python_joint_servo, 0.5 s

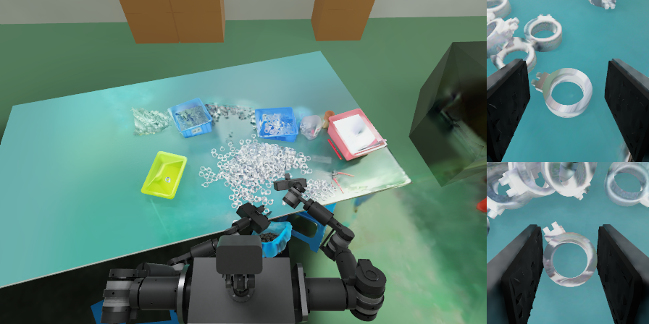R joints 148 -87 24 55 29 -61 -136, 621 -225 21, 56 9 -82, 15 -99 -1, 28. L joints -99 -112 156 -70 27 45 -34, 450 -111 21, 57 -57 -59, -71 -71 0, 43. Camera -115 -24 1338, 55 2 -83, 1 -100 -2
right.servo_j([2.584, -1.518, 0.417, 0.957, 0.510, -1.058, -2.371])
right.gripper.move(0.028)
left.servo_j([-1.732, -1.952, 2.730, -1.214, 0.469, 0.778, -0.589])
left.gripper.move(0.043)

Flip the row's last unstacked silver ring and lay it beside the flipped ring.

right.servo_j([2.582, -1.519, 0.423, 0.954, 0.506, -1.059, -2.372])
right.gripper.move(0.043)
left.gripper.move(0.022)
